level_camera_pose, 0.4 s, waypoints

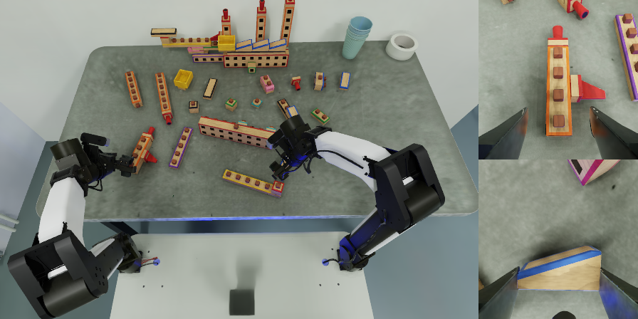R 136 800 410, -17 97 19, 73 -1 68, 64. L -359 729 406, 17 72 67, 97 0 -25, 54. Camera 823, -1 88 48, 100 1 0
R534700353483597519573499568064 L410682352517572567597500475054

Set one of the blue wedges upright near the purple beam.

R533697352481596518572502569022 L413682351519574564597496476054
